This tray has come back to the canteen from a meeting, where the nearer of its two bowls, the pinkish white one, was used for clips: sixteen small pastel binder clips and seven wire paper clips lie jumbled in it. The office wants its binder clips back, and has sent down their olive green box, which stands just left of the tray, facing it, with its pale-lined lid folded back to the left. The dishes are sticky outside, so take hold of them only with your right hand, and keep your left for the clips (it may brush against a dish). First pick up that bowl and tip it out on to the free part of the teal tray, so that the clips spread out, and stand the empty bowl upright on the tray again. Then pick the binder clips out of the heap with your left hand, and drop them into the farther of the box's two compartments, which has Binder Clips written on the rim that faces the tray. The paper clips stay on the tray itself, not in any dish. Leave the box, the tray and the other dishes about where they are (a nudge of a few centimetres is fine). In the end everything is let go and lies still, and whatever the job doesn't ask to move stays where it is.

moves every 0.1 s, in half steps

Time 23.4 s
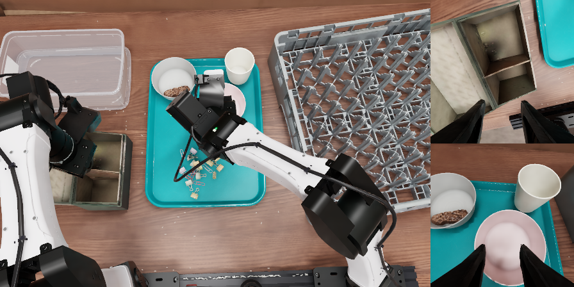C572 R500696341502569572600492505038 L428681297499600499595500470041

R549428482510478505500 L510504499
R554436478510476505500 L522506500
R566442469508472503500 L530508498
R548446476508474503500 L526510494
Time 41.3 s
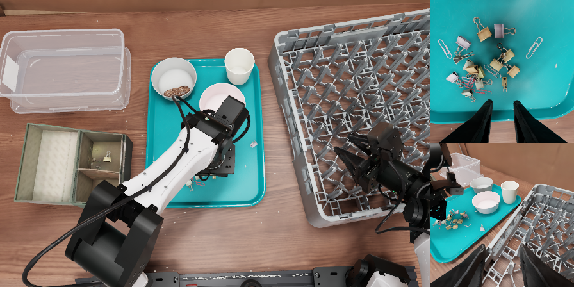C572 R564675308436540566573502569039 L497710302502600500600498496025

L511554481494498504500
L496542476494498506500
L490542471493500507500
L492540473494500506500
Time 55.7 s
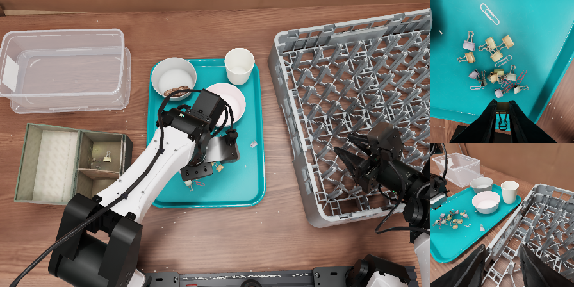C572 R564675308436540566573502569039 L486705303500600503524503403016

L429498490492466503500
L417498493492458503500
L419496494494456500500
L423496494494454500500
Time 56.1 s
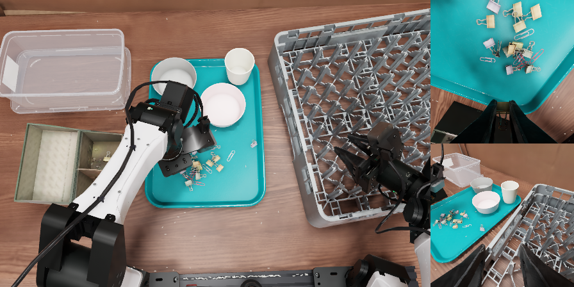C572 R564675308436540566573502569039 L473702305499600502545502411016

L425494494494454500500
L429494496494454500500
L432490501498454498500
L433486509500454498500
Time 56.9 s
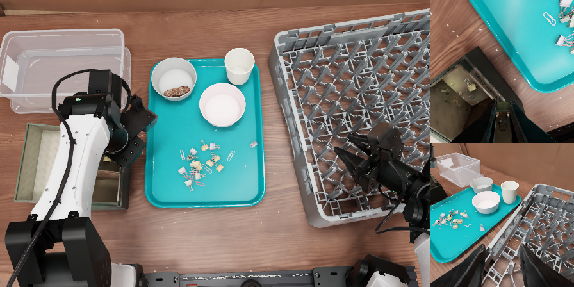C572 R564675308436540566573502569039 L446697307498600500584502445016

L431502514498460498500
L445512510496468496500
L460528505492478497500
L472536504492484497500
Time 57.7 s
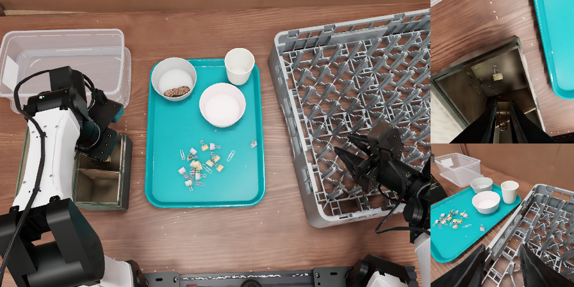C572 R564675308436540566573502569039 L433698309498600501594502465016

L490538499494494496500
L492540495492494497500
L491542493492494495500
L495540492492496495500
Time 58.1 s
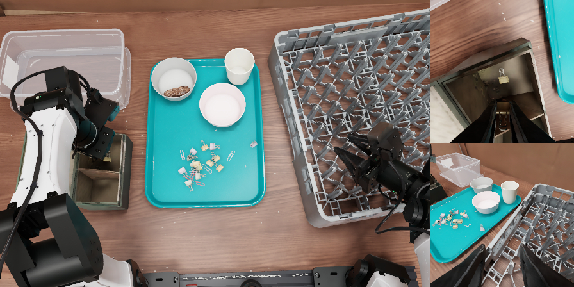C572 R564675308436540566573502569039 L430699310498600502595503468016

L499536490490496495500
L505534488490498495500
L505532490490500495500
L505530490492500497500
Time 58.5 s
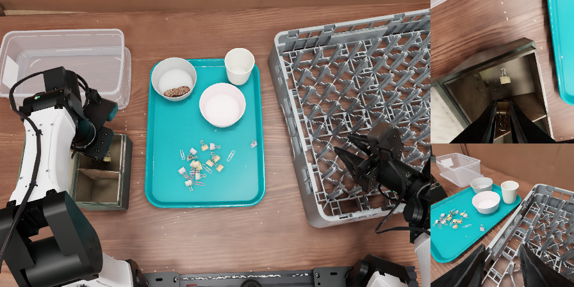C572 R564675308436540566573502569039 L430700310498600501595502468016

L505530490492500497500
L505526490492500497500
L505520490494500496500
L504512494
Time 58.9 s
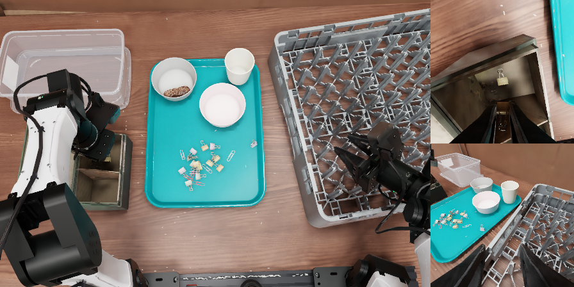C572 R564675308436540566573502569039 L430703309500600498595500468016

L502504496
hold
hold
hold
L500500500500500500519
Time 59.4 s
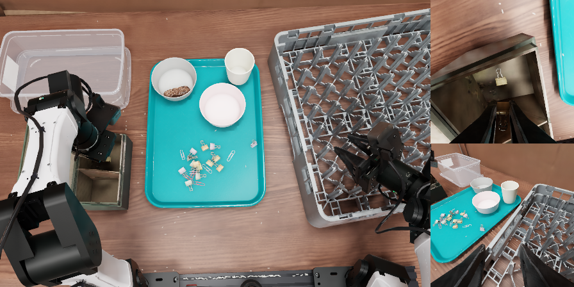C572 R564675308436540566573502569039 L431704309500600498595499468020

L500500500500500500519
L500500500500500500510
hold
hold
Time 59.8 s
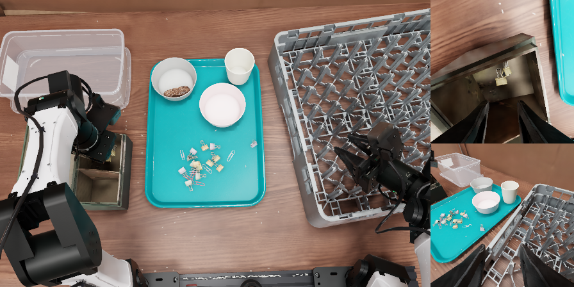C572 R564675308436540566573502569039 L431704309500600498595499468033

hold
L506478500500492500500
L514458499500486500500
L540454503502474502500
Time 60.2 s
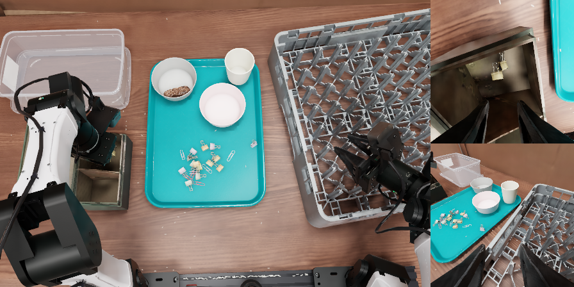C572 R564675308436540566573502569039 L432704306501600493596497473033

L563452515510468503500
L572454518512468505500
L577464512510462503500
L581480504508456503500
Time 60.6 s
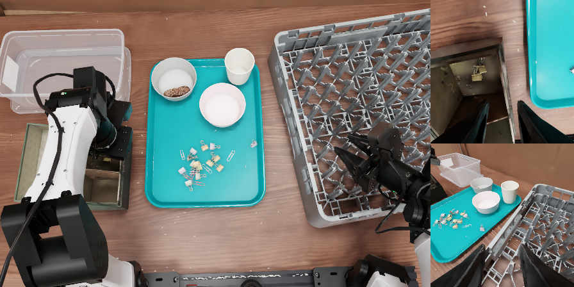C572 R564675308436540566573502569039 L443700308500600496599499487033

L568488499506462502500
L570496492504458502500
L574500496506452502500
L560498497506462502500
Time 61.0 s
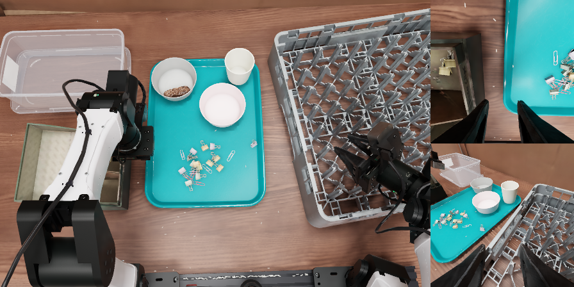C572 R564675308436540566573502569039 L454703307501600495600500506033

L562498497506458502500
L568500499506454504500
L558498497506464504500
L560504495504460502500
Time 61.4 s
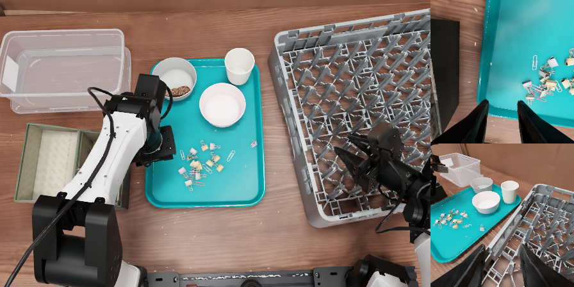C572 R564675308436540566573502569039 L464704306501600496597500524033

L564510495504454502500
L554506496502464502500
L560512493500460504500
L566520495498456504500
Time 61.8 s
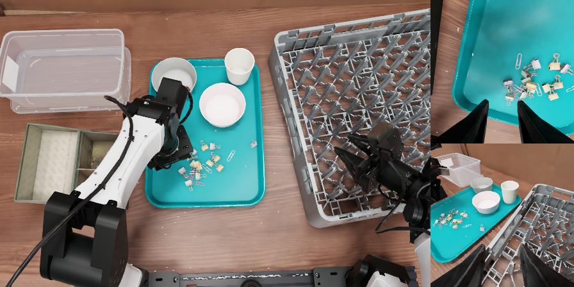C572 R564675308436540566573502569039 L474706306502600497591500541033

L556516496500464504500
L558516497500462504500
L566514501502458502500
L564514499502464504500
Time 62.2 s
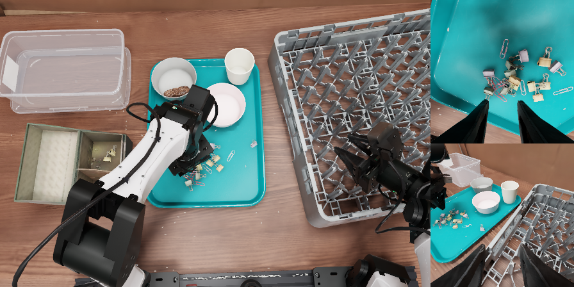C572 R564675308436540566573502569039 L483710303501600495583502556033

L570512502504464502500
L575510510506462502500
L579508512506464502500
L565516513506470502500
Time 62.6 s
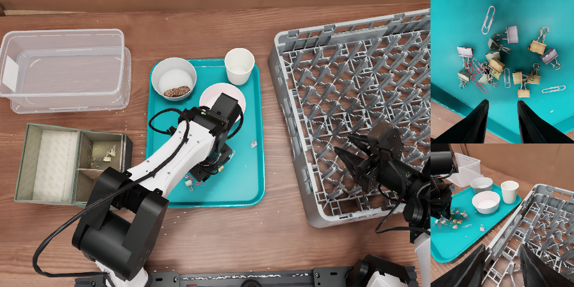C572 R564675308436540566573502569039 L494715302500600495573503569033

L547520514506476502500
L535522513506480502500
L529516514506486502500
L521512512506492502500
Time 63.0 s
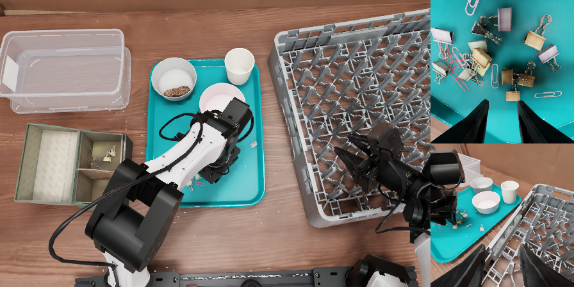C572 R564675308436540566573502569039 L498719302501600496565503576033

L513512511
L509512509
L504514506
L502518502
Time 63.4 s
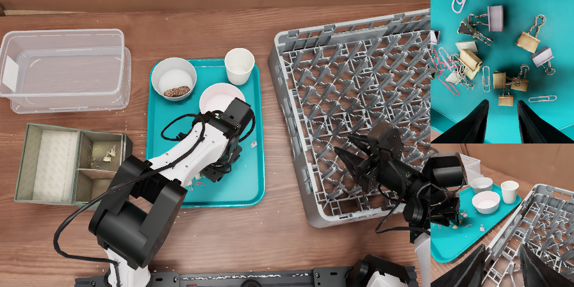C572 R564675308436540566573502569039 L499721304502600497564501577033

L500520500
L498518496
L498512494500504506500
L498508496
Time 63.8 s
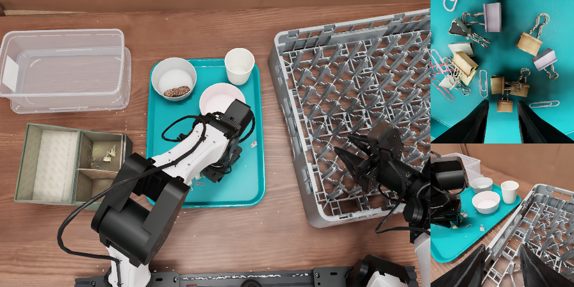C572 R564675308436540566573502569039 L499723304502600497564501577033

L498504498
L498504498
L498504498
L498504498
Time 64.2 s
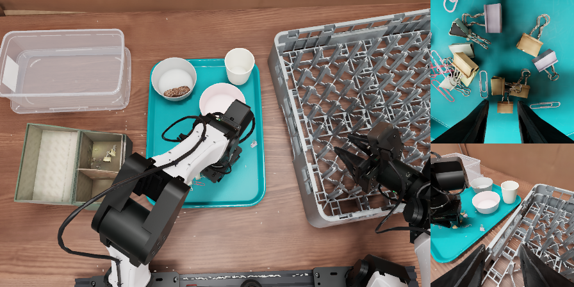C572 R564675308436540566573502569039 L499723304501600498564501577033

L500502498
hold
hold
hold
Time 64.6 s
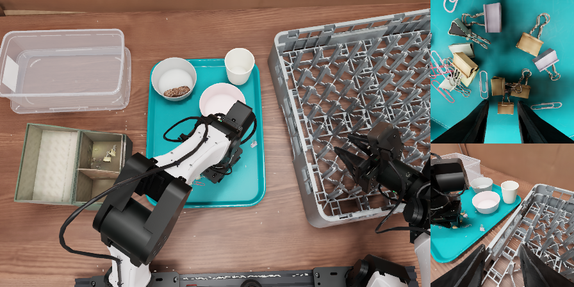C572 R564675308436540566573502569039 L499724304500600498565501576033

hold
L500500498498500498495
L500500498498500498495
L500500500498500498493
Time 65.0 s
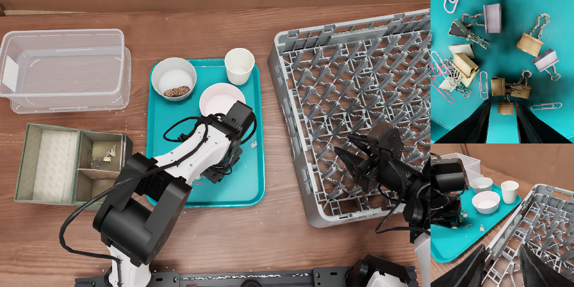C572 R564675308436540566573502569039 L499724304500600498565501576028

L500500500500500498493
L502500500500500498493
L500498498498500498493
L500500500500500498493
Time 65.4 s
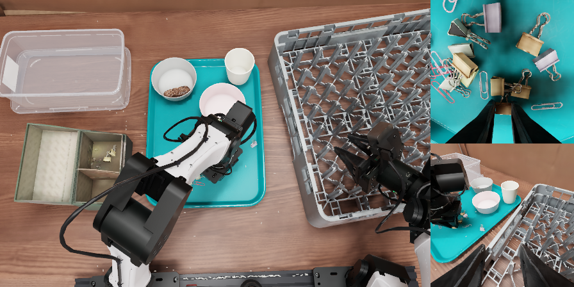C572 R564675308436540566573502569039 L499724304500600498565501576018

L502500500500498498493
L500498500500498500493
L500500500500498500494
L500500500500498500495
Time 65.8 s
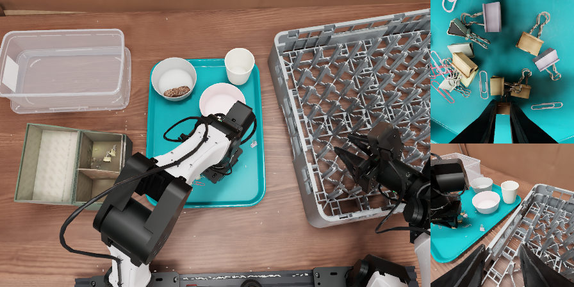C572 R564675308436540566573502569039 L499724304500600498565501576016

L500500500500498500507
L502482504
L505466508
L507448511
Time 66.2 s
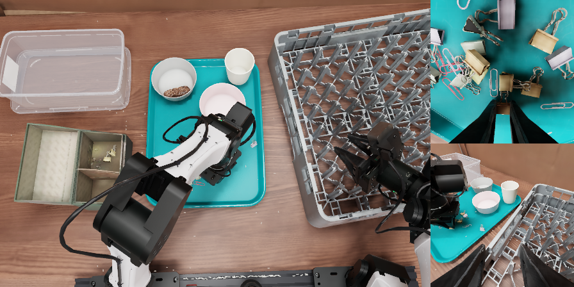C572 R564675308436540566573502569039 L498723302498600494565506576016

L516432525508500495500
L518424529511498493500
L518416529513498491500
L518430531515498491500
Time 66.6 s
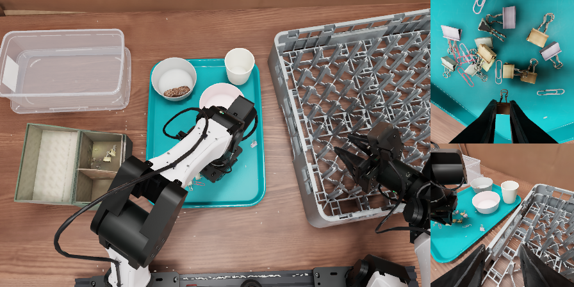C572 R564675308436540566573502569039 L498716302497600492565508575016

L518446529515498491500
L516462523513498493500
L512466521511498493500
L512466521511498493500
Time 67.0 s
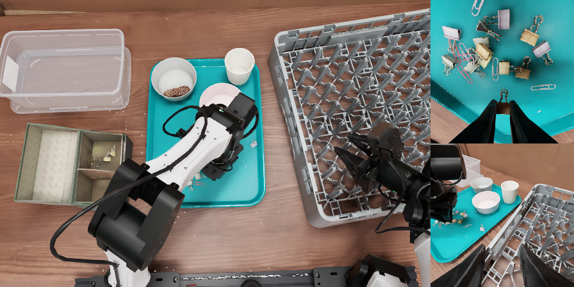C572 R564675308436540566573502569039 L499715303498600493565506575016

L512466521511498493500
L512470519510498495500
L507480513506500498500
L502492506
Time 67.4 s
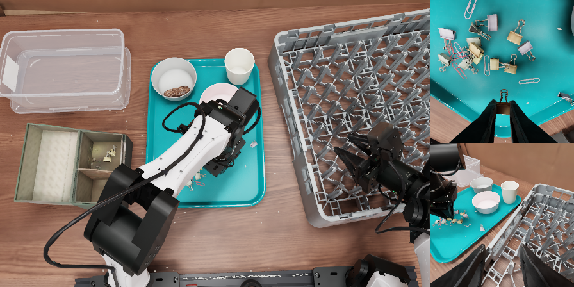C572 R564675308436540566573502569039 L500711305501600498565501576016

hold
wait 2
L482496501500504500500
L466492503500508500500
L440486501500518500500
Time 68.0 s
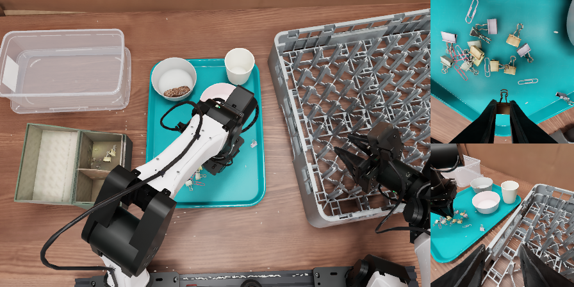C572 R564675308436540566573502569039 L499709306501600499566500575016

L418486499500526502500
L407492489496532502500
L407496485494540504500
L407498485492544505500
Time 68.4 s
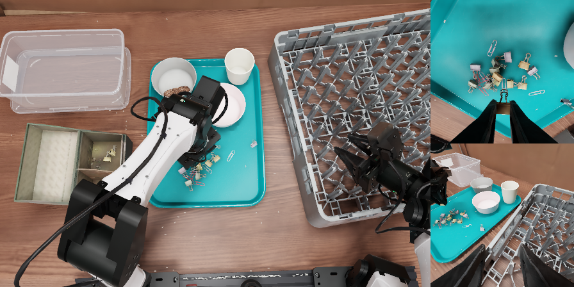C572 R564675308436540566573502569039 L485704308502600501573498568016

L417500487494544504500
L419498486494546502500
L415498485494548502500
L426500484494544502500
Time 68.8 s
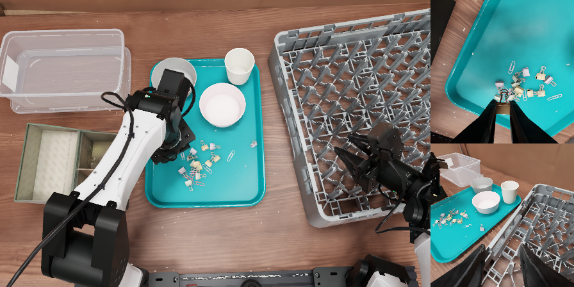C572 R564675308436540566573502569039 L471701309501600501584498555016

L426500484492546503500
L424500482492550503500
L431502485494544500500
L429498492496544500500
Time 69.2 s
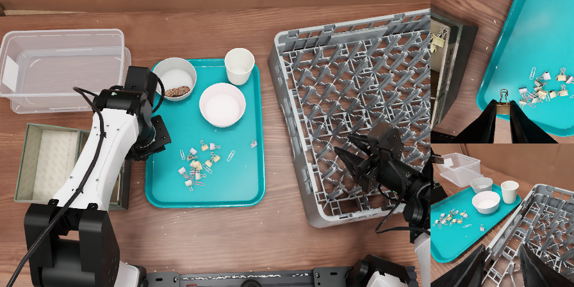C572 R564675308436540566573502569039 L459699309500600500592500539016

L427496490496546500500
L431496493496544500500
L428494500498544500500
L426492506500544500500
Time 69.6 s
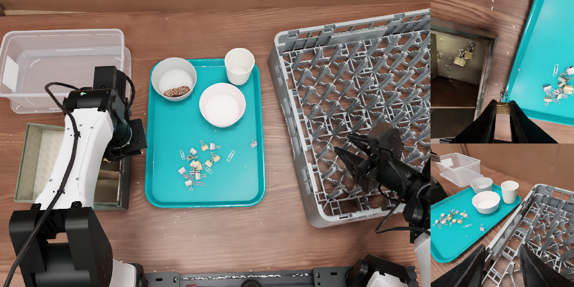C572 R564675308436540566573502569039 L447698308500600498597500523016

L424494508500542500500
L446500504500536498500
L458518503498530498500
L466532501496524498500
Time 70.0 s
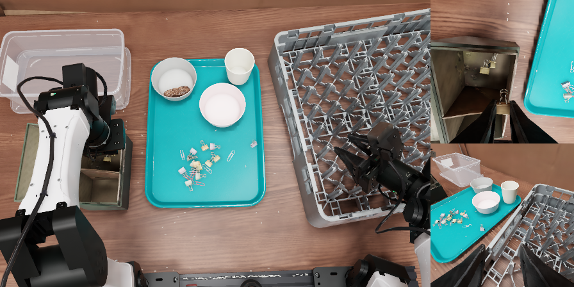C572 R564675308436540566573502569039 L438696309500600501599500510016

L470538498494520498500
L474542498492516499500
L479544494492514499500
L481544493492512497500
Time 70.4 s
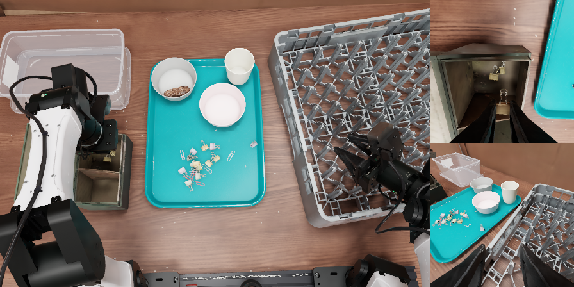C572 R564675308436540566573502569039 L433697310499600502600501504016

L485544489490510497500
L487546485488510497500
L487546487490510497500
L489544485490508497500
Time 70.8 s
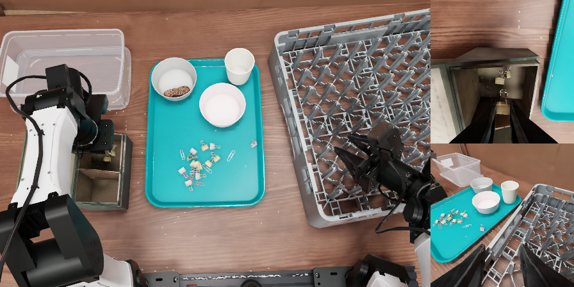C572 R564675308436540566573502569039 L431699311499600503600501501016

L495542482488506495500
L498542480488506495500
L501540482488504497500
L501538482488504497500
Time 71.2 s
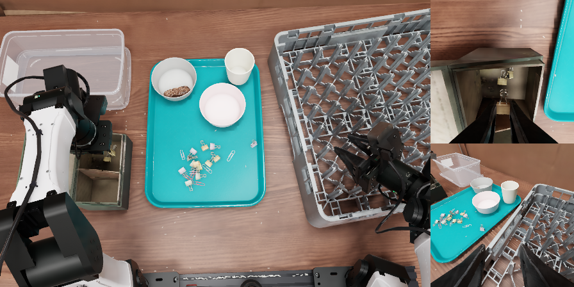C572 R564675308436540566573502569039 L430699311499600503600501500016

L501536482488502497500
L503536484488502495500
L501530486490502497500
L501518492
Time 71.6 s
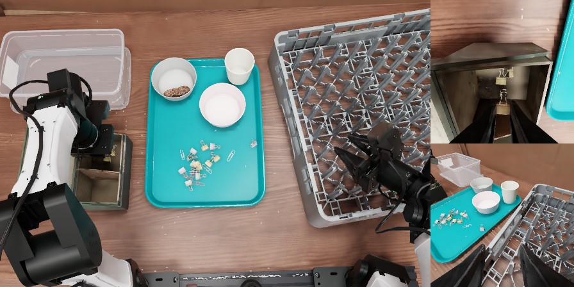C572 R564675308436540566573502569039 L430703309500600498600500499016

L500506496
hold
hold
hold
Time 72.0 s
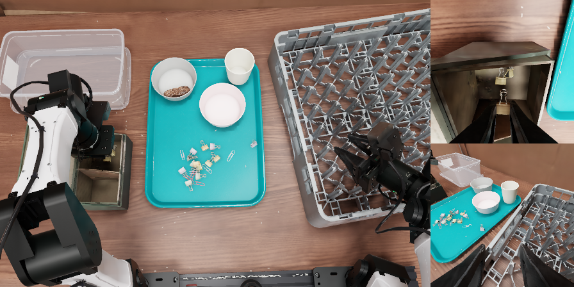C572 R564675308436540566573502569039 L430704309500600498600500499016

L500500500500500500520
L500500500500500500520
L500500500500500500511
hold
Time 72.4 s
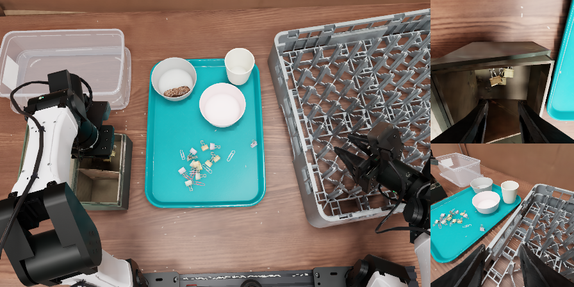C572 R564675308436540566573502569039 L430704309500600498600500499035

hold
hold
L508480499500506500500
L514458499500512500500
L542456503502520500500
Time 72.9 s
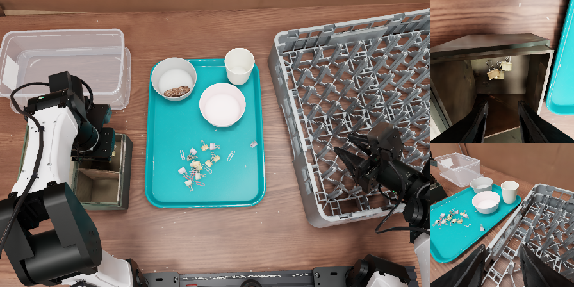C572 R564675308436540566573502569039 L431703306501600493600499497035

L566456517510528501500
L586458521514532503500
L565460515512524501500
L565474507510522501500
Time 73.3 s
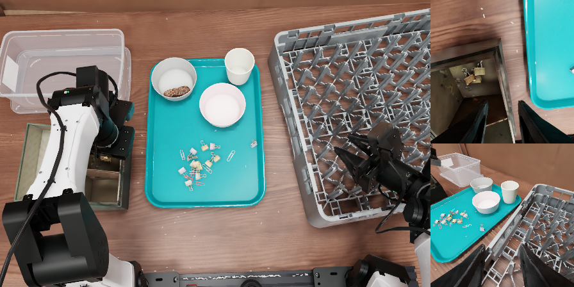C572 R564675308436540566573502569039 L442701309500600495598499482035

L572490500506526500500
L582494495506530500500
L584500499508532499500
L584502501508534499500
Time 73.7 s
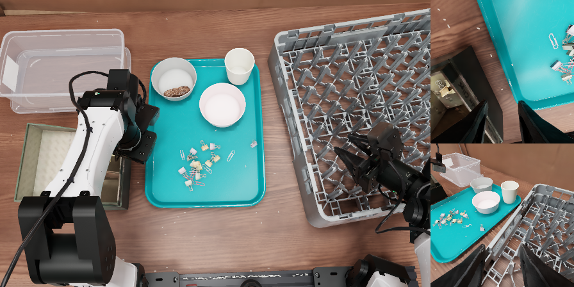C572 R564675308436540566573502569039 L454703308499600495594499466035

L576502500506532500500
L578504500506532500500
L580512498504534500500
L576514496502532500500
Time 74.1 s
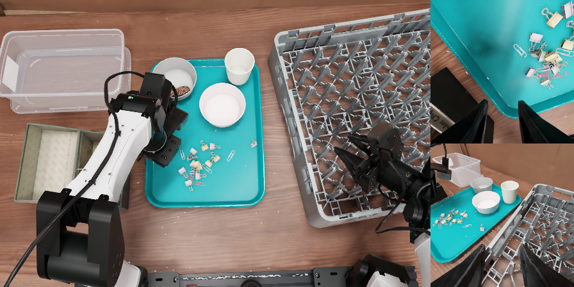C572 R564675308436540566573502569039 L467705308499600498587500450035

L576520494500532500500
L580524494500532500500
L580524494500532500500
L582526493498532500500
